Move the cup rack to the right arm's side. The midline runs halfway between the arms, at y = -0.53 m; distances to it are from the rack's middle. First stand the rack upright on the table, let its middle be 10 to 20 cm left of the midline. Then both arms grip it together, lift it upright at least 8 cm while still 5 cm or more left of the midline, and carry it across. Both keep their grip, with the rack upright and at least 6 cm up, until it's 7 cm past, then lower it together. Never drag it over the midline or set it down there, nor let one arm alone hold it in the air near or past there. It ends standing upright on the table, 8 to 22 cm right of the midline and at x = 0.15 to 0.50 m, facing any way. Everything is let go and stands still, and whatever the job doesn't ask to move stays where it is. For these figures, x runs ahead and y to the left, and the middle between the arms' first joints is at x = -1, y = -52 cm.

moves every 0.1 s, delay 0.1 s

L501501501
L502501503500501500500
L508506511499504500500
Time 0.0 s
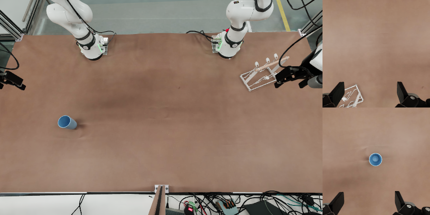C569 R350644329498600497400498506088e361594448 L619642328498600494400498501089e626594450

L514510518499507500500
L526517534497513500500
L536522548496517500500
L544528564494522501500
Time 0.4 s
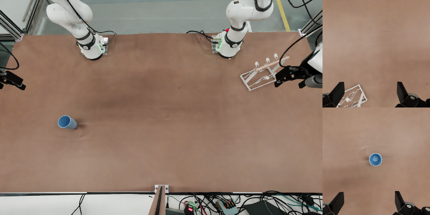C569 R350644329498600497400498506088e361594448 L623646331498600495400499508089e626594453

L548533575494524502500
L548537581493526503500
L546541583493526503500
L543543581492527504490
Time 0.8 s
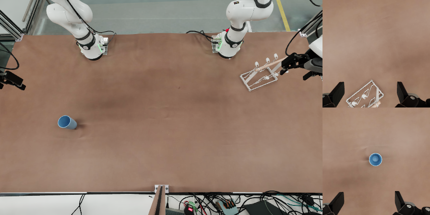C569 R350644329498600497400498506088e361594448 L641656352496600492406499534089e629592475

L541544578492527504490
L541545575492527503484
L541546573492527502493
L541547571492528501488
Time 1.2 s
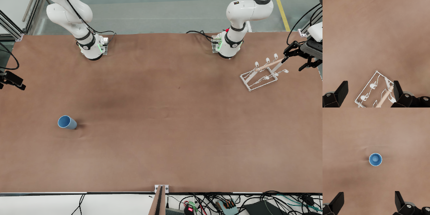C569 R350644329498600497400498506088e361594448 L655670373488599490418496558074e631596495

L540548570492528502493
L538550566492527502490
L536552563492527502495
L529553555493525502500
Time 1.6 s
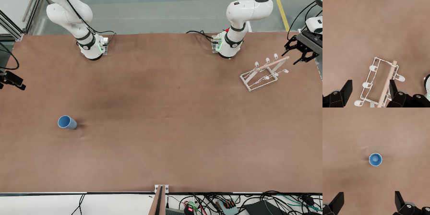C569 R350644329498600497400498506088e361594448 L669686394481598490437496577063e633602508

L524553548493524502500
L514549534494521501500
L508545523494518500500
L502534512496512499500
